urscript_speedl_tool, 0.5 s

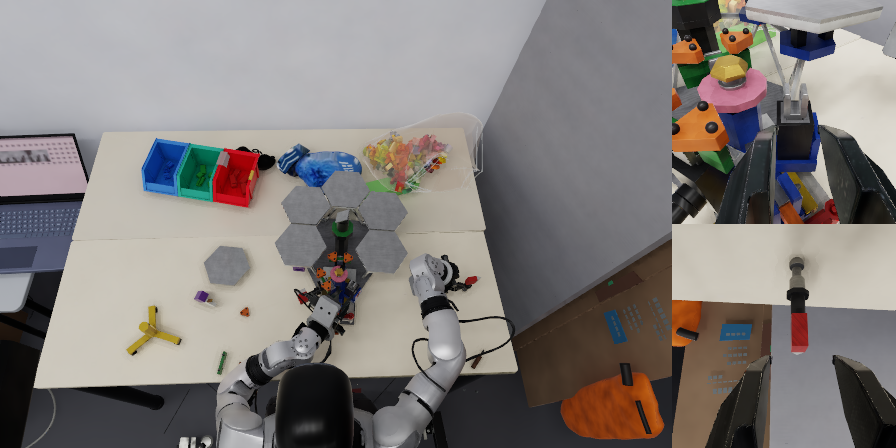R 318 997 379, 68 72 13, -18 0 98, 36. L 32 978 326, 54 26 80, 83 0 -56, 23. Camera 1102, 1 88 47, 100 -1 0

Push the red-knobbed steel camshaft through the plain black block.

speedl(in_tool([0.000, 0.000, 0.000, 0.00, 0.00, 0.00]), a=5) # right
rq_move(145) # right
speedl(in_tool([0.000, 0.000, 0.000, 0.00, 0.00, 0.00]), a=5) # left
rq_move(182) # left
